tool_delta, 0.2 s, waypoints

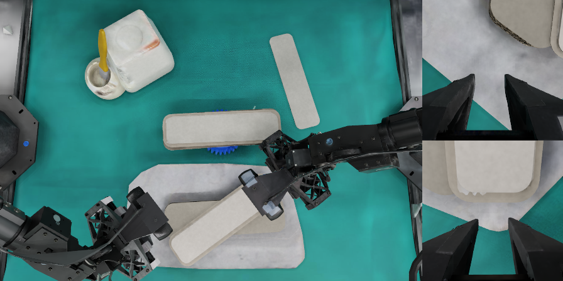R 144 769 79, -12 99 -10, -59 1 80, 25. L -141 752 -20, 24 94 24, 62 5 -78, 24. Camera 811, 0 98 20, 100 0 0

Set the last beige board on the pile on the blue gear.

R502500500500499500499 L480558497496487502499
